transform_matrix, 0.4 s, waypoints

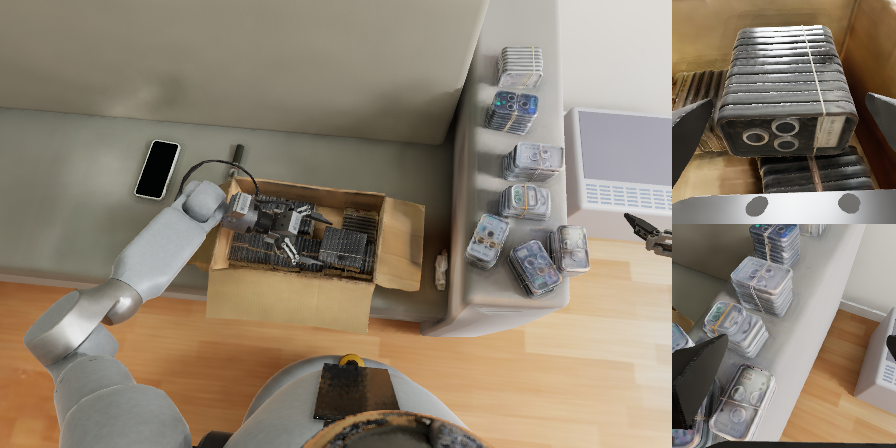R 415 -444 438, 73 32 -61, 40 -92 0, 98. L 393 82 109, -11 -91 -41, -99 12 0, 97. Camera 116 33 1101, 31 3 -95, 10 -100 0
right matrix: 0.557 0.400 0.728 0.415 0.243 -0.917 0.317 -0.444 0.794 0.000 -0.608 0.438; gripper: 0.098
left matrix: -0.052 -0.993 -0.105 0.393 -0.403 0.117 -0.908 0.082 0.914 -0.005 -0.407 0.109; gripper: 0.097

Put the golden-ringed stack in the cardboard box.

left matrix: 0.127 -0.987 0.100 0.416 -0.524 -0.152 -0.838 0.212 0.842 0.054 -0.537 0.204
